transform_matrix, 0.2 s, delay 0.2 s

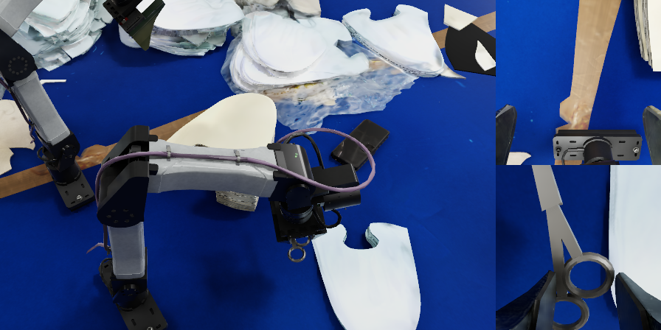R 328 -321 144, 29 26 -92, 88 -46 14, 39. L 276 234 310, 42 -1 -91, 0 -100 1, 86. Camera 2 -640 928, 34 52 -78, 83 -56 -1
right matrix: 0.388 0.876 0.287 0.328 0.850 -0.460 0.258 -0.321 0.358 0.144 -0.923 0.144; gripper: 0.039
left matrix: 0.906 0.002 0.422 0.276 0.006 -1.000 -0.007 0.234 0.422 0.009 -0.906 0.310; gripper: 0.086

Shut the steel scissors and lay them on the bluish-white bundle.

right matrix: 0.320 0.900 0.295 0.353 0.867 -0.404 0.291 -0.374 0.381 0.163 -0.910 0.140; gripper: 0.000
left matrix: 0.906 0.002 0.423 0.276 0.005 -1.000 -0.007 0.234 0.423 0.009 -0.906 0.310; gripper: 0.087
